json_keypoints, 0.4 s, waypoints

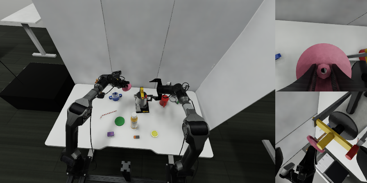R 473 -122 259, 47 67 -58, -70 -12 -71, 100. L 521 81 216, 47 -43 -77, -11 -90 43, 19. Camera -116 -43 938, 63 3 -77, 8 -100 3
{"right": {"points": [416.5, -201.9, 328.0, 514.8, -114.9, 301.0, 431.3, -129.0, 216.4]}, "left": {"points": [464.8, 132.1, 308.6, 519.2, 63.4, 224.2, 523.4, 98.5, 207.4]}}

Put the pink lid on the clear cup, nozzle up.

{"right": {"points": [429.5, -237.0, 281.4, 509.6, -145.8, 224.0, 468.0, -233.5, 152.8]}, "left": {"points": [485.1, 185.3, 269.7, 541.8, 164.6, 165.3, 544.6, 186.6, 164.8]}}
